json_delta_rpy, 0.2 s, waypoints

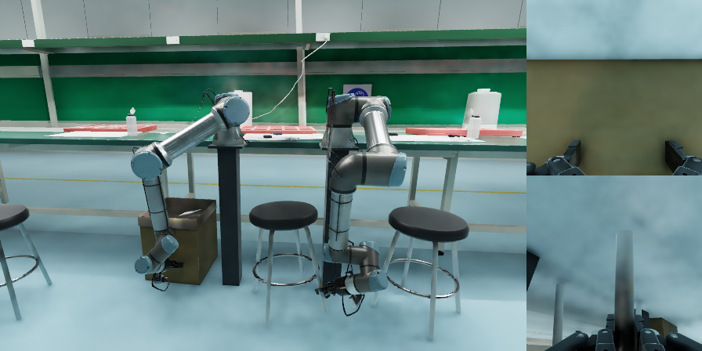R -226 -186 133, 52 67 -53, -81 59 -5, 22. L -53 560 119, 88 -4 -47, 5 100 0, 88. Camera -1438 -62 949, 97 10 -24, 11 -99 0

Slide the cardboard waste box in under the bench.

{"right": {"position": {"x": -0.6, "y": -0.1, "z": 0.1}, "rotation": {"roll": -0.1, "pitch": 0.0, "yaw": -0.2}, "grip": 0.00}, "left": {"position": {"x": -2.1, "y": 1.0, "z": 0.1}, "rotation": {"roll": 0.1, "pitch": 0.0, "yaw": -0.1}}}
